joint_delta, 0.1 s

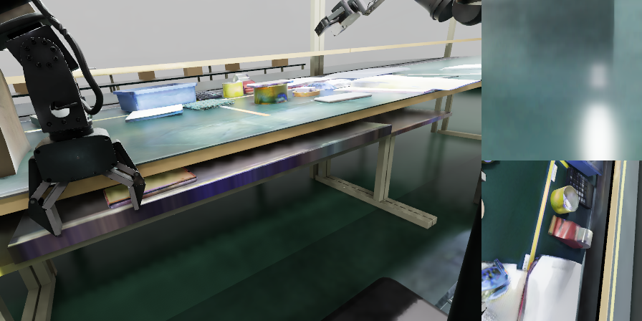R joints 0 -13 -15 -134 15 73 47, 461 -324 187, 78 23 -58, 27 -96 -1, 107. L joints -28 93 -88 -111 98 24 21, 128 447 -59, 0 0 -100, 0 -100 0, 90. Camera -246 418 126, 82 -44 -35, -50 -86 -9

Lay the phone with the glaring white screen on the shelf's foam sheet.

R516449489493368511400500
